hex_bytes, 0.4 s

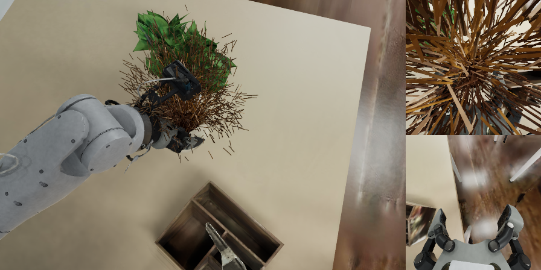R 336 712 31, 38 58 72, 87 3 -48, 121. L -35 713 373, 51 74 44, 65 0 -76, 78. Camera 905, 0 90 44, 100 0 0

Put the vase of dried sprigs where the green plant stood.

80080080080080080000092A9A19427E880781AAF7
